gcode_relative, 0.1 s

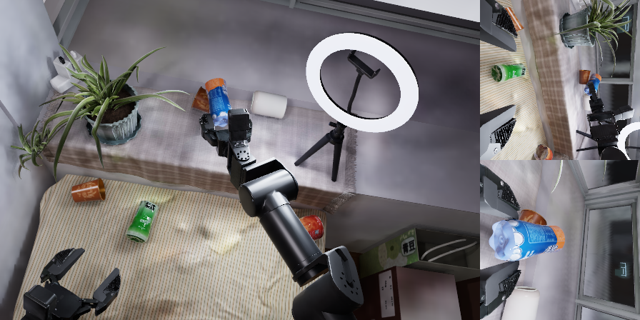R 769 15 277, 88 29 -37, 31 -95 0, 66. L 330 228 267, 87 -32 -38, -35 -94 0, 82. Camera 167 24 1144, 47 -8 -88, 11 -98 15

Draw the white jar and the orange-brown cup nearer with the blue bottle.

T1 G91 G1 X-8.8 Y0.9 Z-1.0 A0.4 B0.2 C-0.1 S59.6
